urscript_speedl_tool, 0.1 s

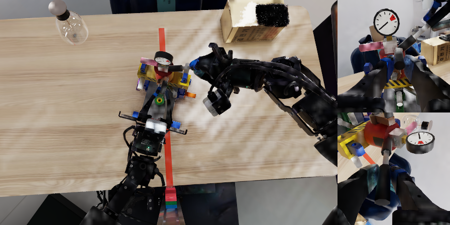R 64 513 223, -74 56 36, -49 -83 28, 14. L -10 543 177, 27 -17 95, 96 18 -24, 12. Camera 750, 1 98 22, 100 -1 0

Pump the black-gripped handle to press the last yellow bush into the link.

speedl(in_tool([0.000, 0.000, 0.000, 0.00, 0.00, 0.00]), a=5) # right
rq_move(255) # right
speedl(in_tool([-0.009, 0.039, 0.002, 0.00, 0.00, 0.00]), a=5) # left
rq_move(255) # left
